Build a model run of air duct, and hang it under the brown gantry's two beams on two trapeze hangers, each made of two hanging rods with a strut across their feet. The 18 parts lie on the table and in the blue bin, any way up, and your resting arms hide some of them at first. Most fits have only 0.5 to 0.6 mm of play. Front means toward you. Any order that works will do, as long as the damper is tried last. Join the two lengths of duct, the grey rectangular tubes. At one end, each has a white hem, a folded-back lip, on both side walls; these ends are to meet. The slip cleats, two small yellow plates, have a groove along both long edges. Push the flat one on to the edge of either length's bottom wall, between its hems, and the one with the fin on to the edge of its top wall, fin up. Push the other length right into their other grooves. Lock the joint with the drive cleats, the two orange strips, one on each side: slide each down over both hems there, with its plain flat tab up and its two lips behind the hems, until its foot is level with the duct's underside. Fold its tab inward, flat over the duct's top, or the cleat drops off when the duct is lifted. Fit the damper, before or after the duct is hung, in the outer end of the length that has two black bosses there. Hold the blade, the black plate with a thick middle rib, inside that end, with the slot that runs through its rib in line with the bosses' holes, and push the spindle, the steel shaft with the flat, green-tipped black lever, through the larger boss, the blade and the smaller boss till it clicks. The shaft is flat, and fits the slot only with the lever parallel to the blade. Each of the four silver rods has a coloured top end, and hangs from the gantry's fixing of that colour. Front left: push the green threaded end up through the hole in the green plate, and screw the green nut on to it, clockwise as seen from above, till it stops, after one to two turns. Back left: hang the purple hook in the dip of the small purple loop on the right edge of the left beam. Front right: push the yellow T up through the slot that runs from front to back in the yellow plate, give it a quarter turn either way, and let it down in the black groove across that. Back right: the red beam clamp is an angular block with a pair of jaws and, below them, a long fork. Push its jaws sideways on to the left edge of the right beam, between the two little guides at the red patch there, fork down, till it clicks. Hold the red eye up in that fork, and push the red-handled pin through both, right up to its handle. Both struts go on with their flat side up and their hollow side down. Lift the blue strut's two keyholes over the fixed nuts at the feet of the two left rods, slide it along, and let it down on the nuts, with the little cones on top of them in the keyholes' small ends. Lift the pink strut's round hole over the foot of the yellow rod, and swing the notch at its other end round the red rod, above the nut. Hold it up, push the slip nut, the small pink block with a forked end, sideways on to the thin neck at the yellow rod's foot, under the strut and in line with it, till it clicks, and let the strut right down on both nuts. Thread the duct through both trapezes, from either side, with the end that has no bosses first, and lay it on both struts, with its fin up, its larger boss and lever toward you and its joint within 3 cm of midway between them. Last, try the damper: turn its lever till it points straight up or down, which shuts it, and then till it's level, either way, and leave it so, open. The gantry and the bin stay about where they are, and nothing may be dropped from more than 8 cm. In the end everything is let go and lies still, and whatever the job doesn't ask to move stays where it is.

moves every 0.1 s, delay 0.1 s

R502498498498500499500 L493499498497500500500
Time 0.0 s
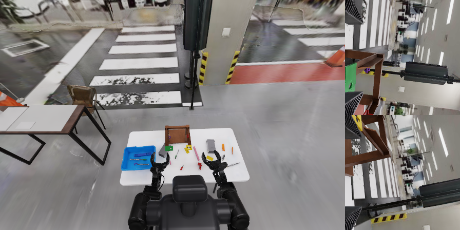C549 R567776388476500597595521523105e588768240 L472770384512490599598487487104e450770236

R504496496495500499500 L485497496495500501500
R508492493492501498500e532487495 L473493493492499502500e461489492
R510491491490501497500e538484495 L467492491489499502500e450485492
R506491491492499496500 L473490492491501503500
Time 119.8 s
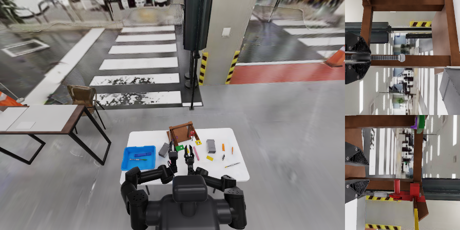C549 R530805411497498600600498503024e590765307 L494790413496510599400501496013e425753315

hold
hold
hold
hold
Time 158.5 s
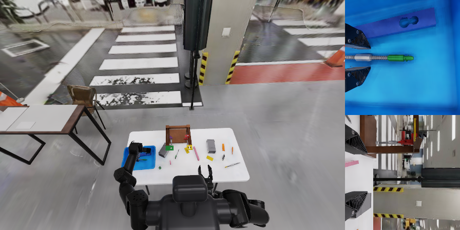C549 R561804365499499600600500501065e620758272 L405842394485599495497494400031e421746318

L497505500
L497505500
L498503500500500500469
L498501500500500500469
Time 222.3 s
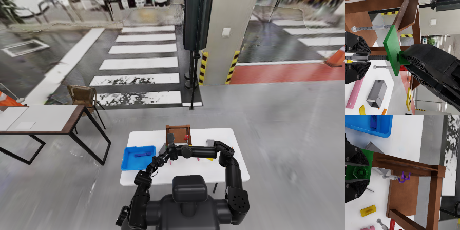C549 R490775393495580560600499510023e580721344 L491796393568513572572500431013e427772264

R501500501501509500490
R501500501500505500490e495493502
Re499491502
hold
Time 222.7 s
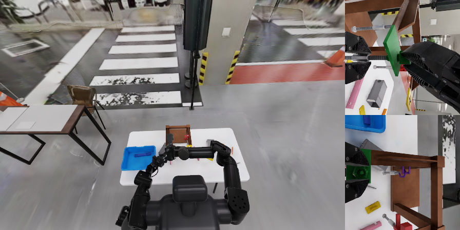C549 R490775393499580560600500502023e577720344 L491796393568513572572500431013e427772264

hold
hold
R500500501501500500523
R500500501501500500523
R500500500500500500520
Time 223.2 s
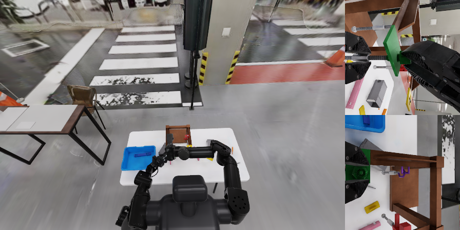C549 R490775394499579561600500502037e577719345 L491796393568513572572500431013e427772264

R500501499499500500508
hold
hold
hold
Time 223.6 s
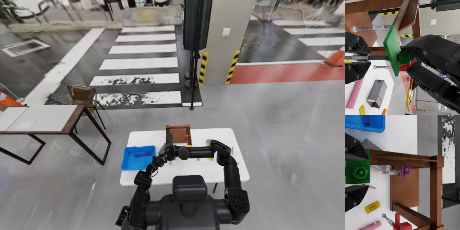C549 R491775394499579561600500502044e577719345 L491796393568513572572500431013e427772264

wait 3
R500500500500497500500
R500499500500494500500
R500499500500490500500
R499499499500486500500e516478502
R501500500501483500500e518475501
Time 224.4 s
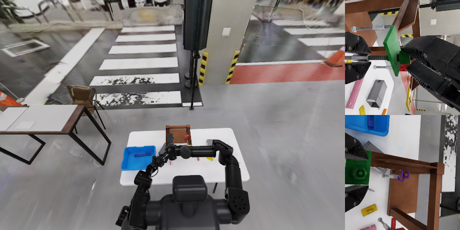C549 R490776393490580559599501516044e581716345 L491796393568513572572500431013e427772264

R502498501502482499500
R502500500500482499500
R501499500500482499500
R503499502501482499500
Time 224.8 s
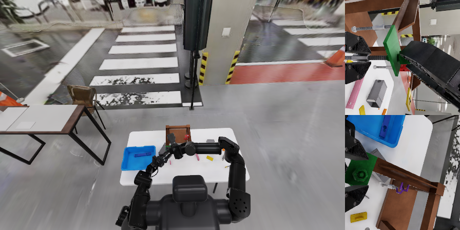C549 R489775393474580555591500542044e588708345 L491796393568513572572500431013e427772264

R502500501501482499500
R503500501501482499500
R502500502500482500500
R503500503500483500500
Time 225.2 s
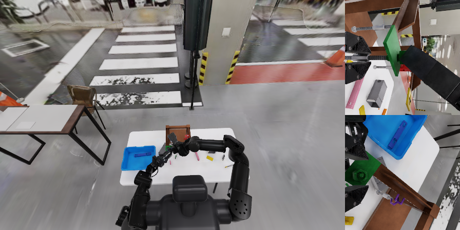C549 R489775393461579547578500563044e592704344 L491796393568513572572500431013e427772264

R503500503501483499500
R502500501501483499500e504497499
R502500501500483499500e503498499
R501500501500483500500
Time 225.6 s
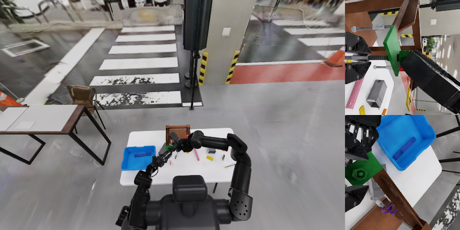C549 R489775392450579534555500583044e594700343 L491796393568513572572500431013e427772264

R501499502500483500500
R502500501500482499500
R502501502501482499500
R501501501500482500500
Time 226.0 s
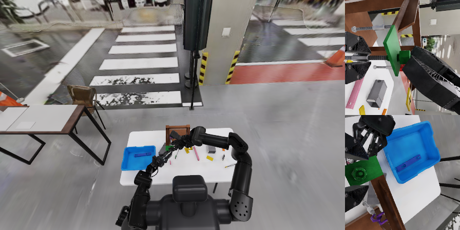C549 R489775393443579521534499594044e594698343 L491796393568513572572500431013e427772264

R501501500500483500500
R501501501501483499500
R500501500500482499500
R500501501500482500500
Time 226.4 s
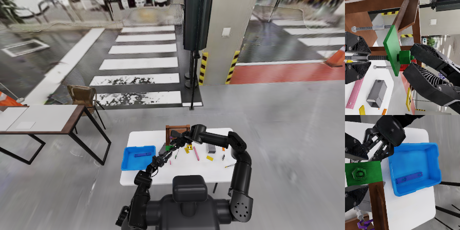C549 R489775392439580503505500600044e592697344 L491796393568513572572500431013e427772264

R501501502501482500500e491507503
R501502501500482500500e489509504
R499502500499483500500
R500502501500483500500
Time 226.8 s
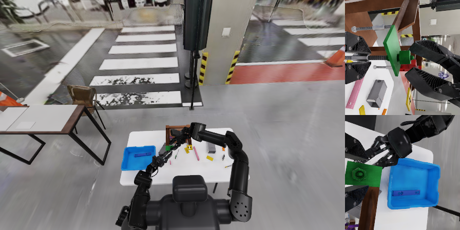C549 R489774392441579487478500597044e587699345 L491796393568513572572500431013e427772264

R500503501501482500500
R501503502500483500500
R501503501500485500500
R500503502500489500500
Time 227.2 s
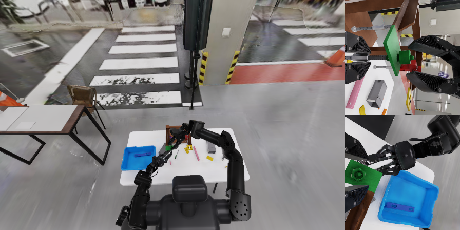C549 R489774391445579474456499590044e580701346 L491796393568513572572500431013e427772264

R500503501500493500500
R500502501500497500500
hold
hold
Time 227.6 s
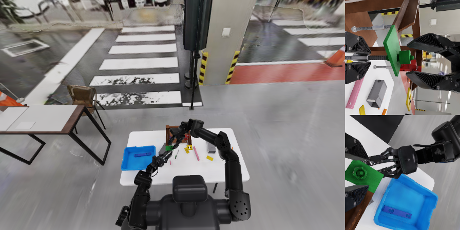C549 R490775392448579469449500586044e576704347 L491796393568513572572500431013e427772264

R499502499
R499502499
hold
hold
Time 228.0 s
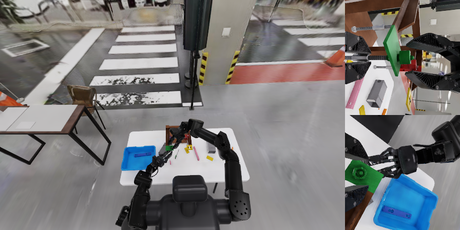C549 R489775392448579469449500586044e575704347 L491796393568513572572500431013e427772264

hold
R500500500500497500485
R500500500500494500485
R499501500501491500488
R500501501501489500500
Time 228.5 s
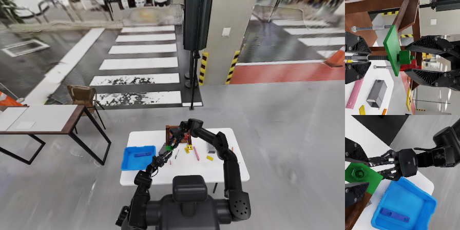C549 R489775391450580466443499582032e572706347 L491796393568513572572500431013e427772264

R500501501500491500500
R500501503500494500500
R500501502500497500470
R499500502500500500470
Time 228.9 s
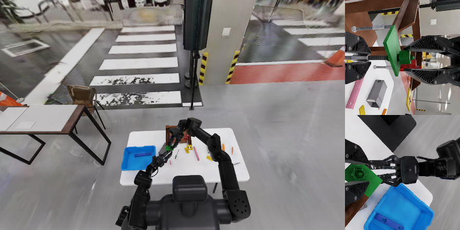C549 R489775391455580460433499574026e564709346 L491796393569513572572500431013e427772264

R501500500500500500478
R501500500500500500479
R500500500500500500479
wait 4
R500500500500503500490
R501500501500507500490
R501500500500511500490
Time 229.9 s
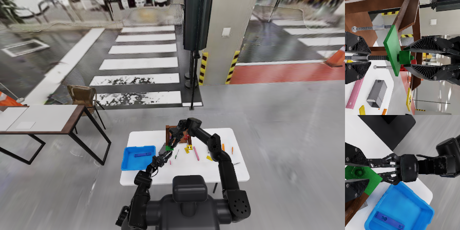C549 R489775392453580461435499576022e565709346 L491796393568513572572500431013e427772264

R501500500500515500490
R501500500500516500490
R501500500500516499490
R501500500500516499490
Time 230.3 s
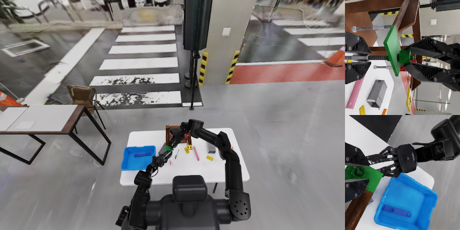C549 R489775392446579472453500588022e577704347 L491796393568513572572500431013e427772264

R501500500501516500490e525499496
R501500500501516500490e524502495
R501500500500516500490
R501500500500516500490
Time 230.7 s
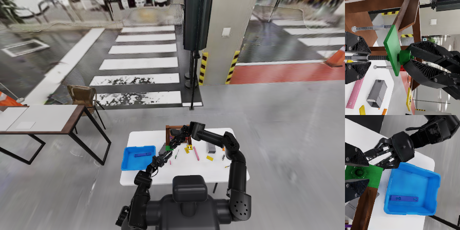C549 R489775392441579486475499597022e586702345 L491796393568513572572500431013e427772264

R501500500500517500490
R501500500500517500490
R501500500500516500490
R501500500500516500490
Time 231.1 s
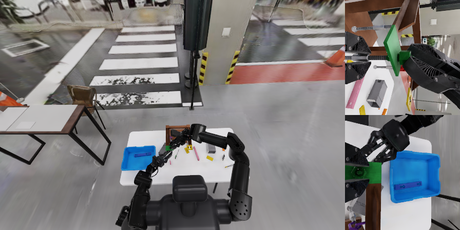C549 R489775393439579500500499600022e592702344 L491796393568514572572500431013e427772264

R501500500500516500490
R501500499500516500490
R501500500500516500490
R501500500500516500490
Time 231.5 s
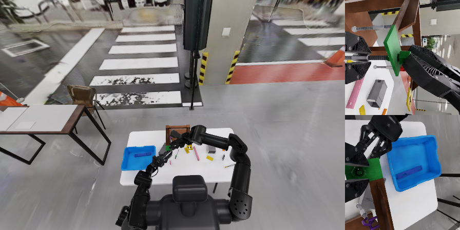C549 R489775393441579516526500596022e594705343 L491796393568514572572500431013e427772264

R501500500500516500490e501517498
R501500500500516500490e500519498
R501501500500516500490
R501501500500516500490
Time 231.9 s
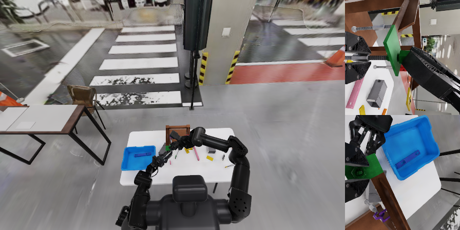C549 R489775393447579530548500587022e595710342 L491796393569513572572500431013e427772264

R501501500500516500490
R500500500500500500490
R500500500500500500490
R501499501500504500490
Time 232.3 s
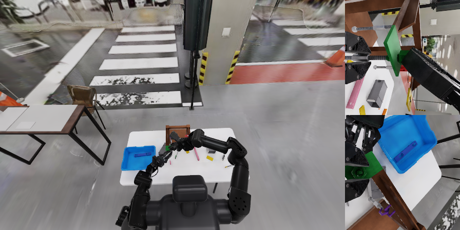C549 R489775393450579535556500583022e594713342 L491796393568513572572500431013e427772264

hold
hold
hold
R501501500500500500514
R501501500500500500512
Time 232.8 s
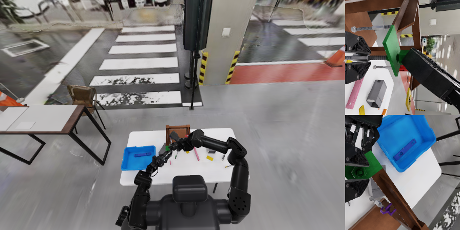C549 R489775393450579536558500581022e594713342 L491796393568513572572501431013e427772264

R501501500500501500510
hold
R499499499
R499499499
